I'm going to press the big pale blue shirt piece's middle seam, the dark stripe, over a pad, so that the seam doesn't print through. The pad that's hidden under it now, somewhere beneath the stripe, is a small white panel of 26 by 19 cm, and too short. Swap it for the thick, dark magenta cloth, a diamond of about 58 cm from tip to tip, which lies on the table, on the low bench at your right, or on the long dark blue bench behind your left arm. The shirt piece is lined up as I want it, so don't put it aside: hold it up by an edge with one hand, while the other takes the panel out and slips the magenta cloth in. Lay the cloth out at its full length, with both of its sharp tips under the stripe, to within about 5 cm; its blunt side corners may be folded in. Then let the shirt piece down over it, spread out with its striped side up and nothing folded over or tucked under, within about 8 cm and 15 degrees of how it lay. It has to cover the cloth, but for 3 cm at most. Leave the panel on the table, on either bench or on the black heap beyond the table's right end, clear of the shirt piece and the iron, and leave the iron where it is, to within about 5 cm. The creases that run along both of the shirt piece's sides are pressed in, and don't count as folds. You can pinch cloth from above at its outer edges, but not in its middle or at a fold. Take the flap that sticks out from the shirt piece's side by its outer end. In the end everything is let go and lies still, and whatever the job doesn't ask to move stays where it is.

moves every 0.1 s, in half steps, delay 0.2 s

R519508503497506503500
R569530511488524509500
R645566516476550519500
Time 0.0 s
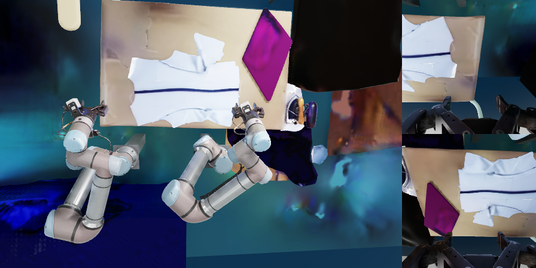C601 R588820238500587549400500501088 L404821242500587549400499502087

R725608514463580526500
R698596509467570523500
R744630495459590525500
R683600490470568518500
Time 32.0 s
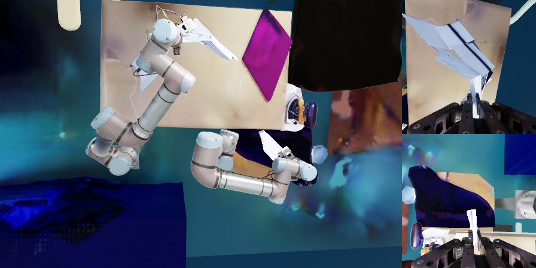C601 R656856154500600500400500500009 L507807308518598508493493600009

R505500431
R501500463
R499500482
R499500490
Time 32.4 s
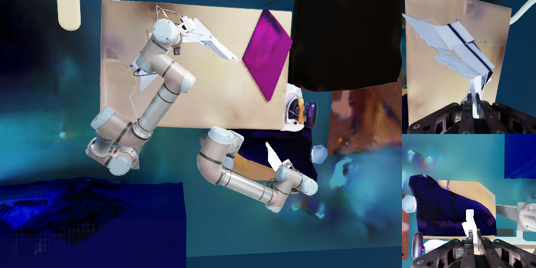C601 R658856139500600500400500501009 L507807308518598508493493600009

R500500494
hold
hold
hold
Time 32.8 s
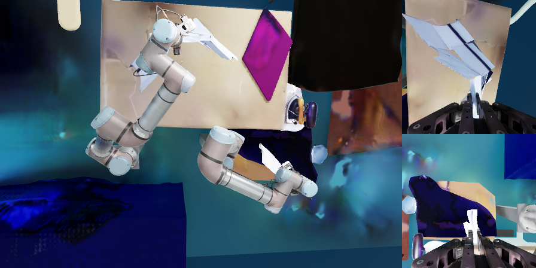C601 R658856137500600500400500501009 L507807308518598508493493600009

hold
R504514499
R513550495
R522604490
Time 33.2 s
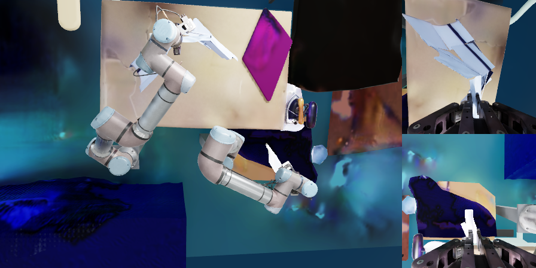C601 R658856136500600500400500501009 L507807308518598508493493600009

R524664490
R519710493
R504736499
R487736507
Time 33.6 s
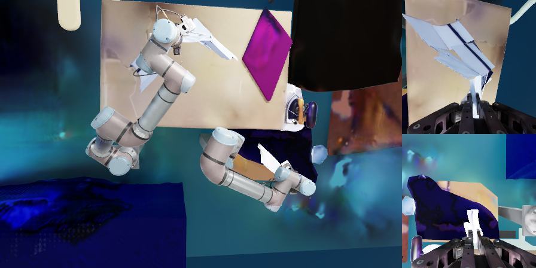C601 R660867135500600500400500501009 L507807308518598508493493600009

R473712515
R470666518
R475610515
R482564511
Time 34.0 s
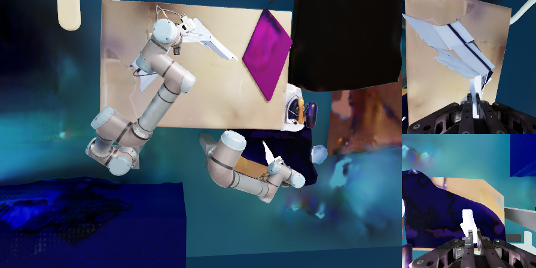C601 R660894135500600500400500501009 L507807308518598508493493600009

R489534507
R493518506
R495510503
R497506503
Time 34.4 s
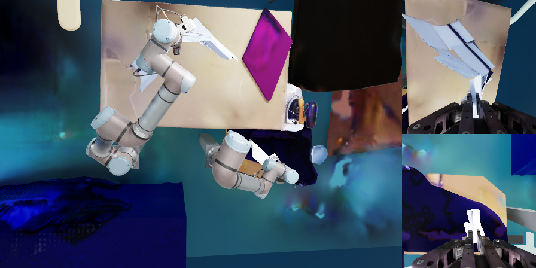C601 R658904136500600500400500501009 L507807308518598508493493600009

R497504503
hold
hold
hold
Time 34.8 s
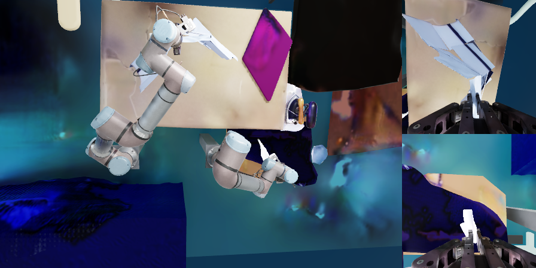C601 R658905137500600500400500502009 L507807308518598508493493600009

hold
hold
hold
hold
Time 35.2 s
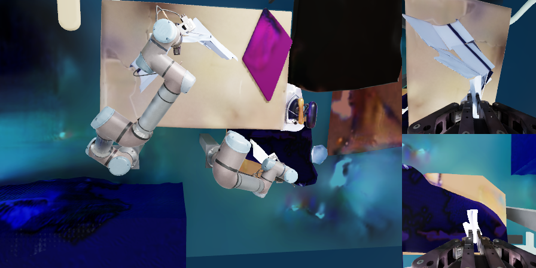C601 R658905137500600500400500501009 L507807308518598508493493600009

hold
hold
hold
hold
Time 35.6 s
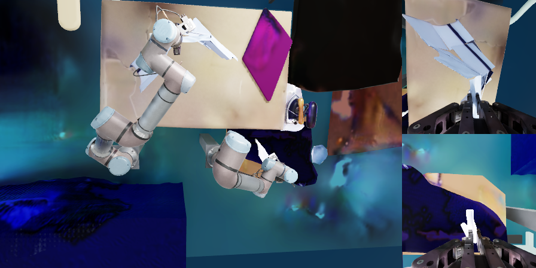C601 R657905137500600500400500501009 L507807308518598508493493600009

hold
hold
hold
hold
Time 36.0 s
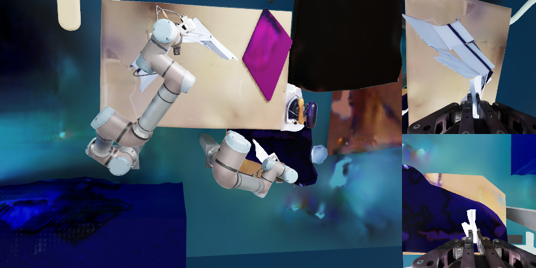C601 R657905137500600500400500501009 L507807308518598508493493600009

hold
hold
hold
hold
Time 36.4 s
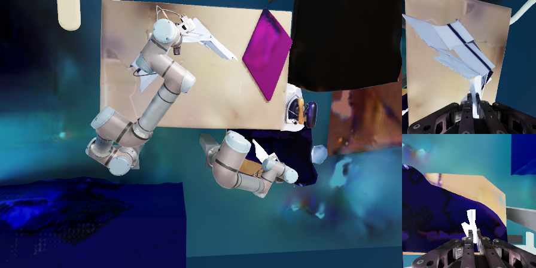C601 R658905137500600500400500501009 L507807308518598508493493600009

hold
hold
hold
hold
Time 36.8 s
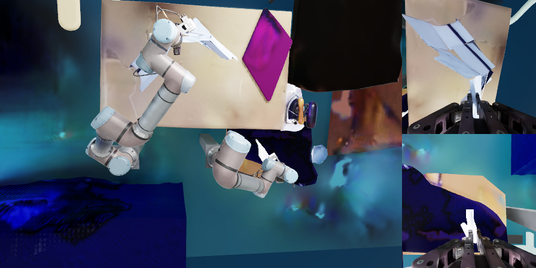C601 R658905137500600500400500501009 L507807308518598508493493600009

hold
hold
hold
hold
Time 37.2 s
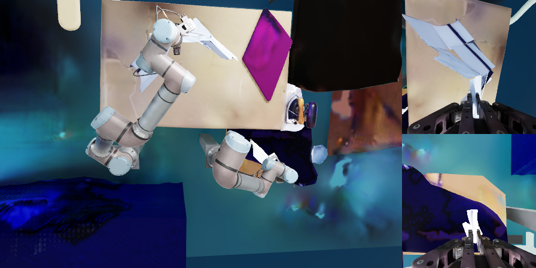C601 R658905137500600500400500501009 L507807308518598508493493600009

hold
hold
hold
hold
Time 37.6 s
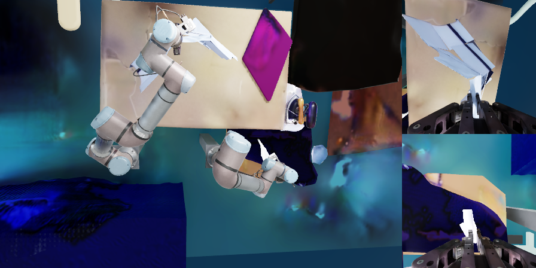C601 R658905137500600500400500501009 L507807308518598508493493600009

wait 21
R508500498
R527502493
R560506485
R601512476
R639526470
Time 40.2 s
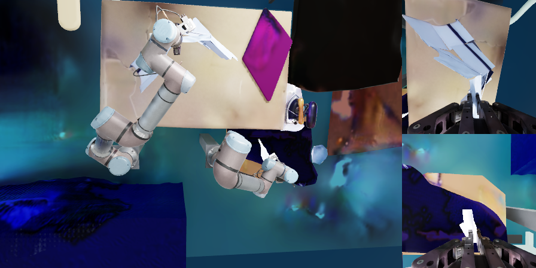C601 R658905136499600501400499501009 L507807308518598508493493600009

R675548467
R704574468
R724606473
R733638481
